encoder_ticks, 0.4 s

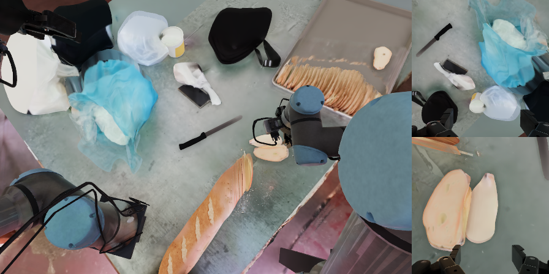R joints 103 -62 130 -165 -90 77, 440 -121 63, 13 3 -99, 89 44 13, 72. L joints 73 -126 113 -102 -82 -16, 369 424 539, 45 1 -89, -2 100 0, 88. Camera 60 -13 892, 35 19 -92, 22 -97 -11
3219,1338,3525,168,1026,2924,72,2881,610,3330,886,1114,1864,88

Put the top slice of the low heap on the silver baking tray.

3262,1302,3634,78,1030,3050,72,2881,610,3330,886,1114,1864,88
